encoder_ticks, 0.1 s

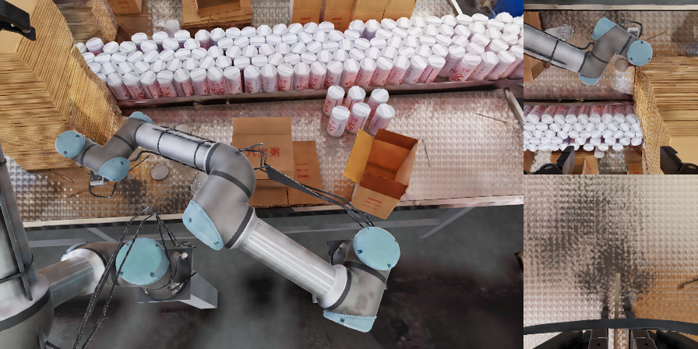R joints 150 -24 36 -110 -102 56, 386 518 14, 24 1 -97, -5 100 0, 20. L joints 87 -116 71 -75 -89 -2, 316 432 652, 50 0 -86, 0 100 0, 88. Camera -190 -13 1020, 47 0 -88, -5 -100 -2
3750,1780,2452,800,893,2690,20,3042,732,2852,1195,1039,2022,88

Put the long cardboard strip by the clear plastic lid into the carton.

3751,1782,2449,804,892,2692,18,3042,732,2852,1195,1039,2022,88
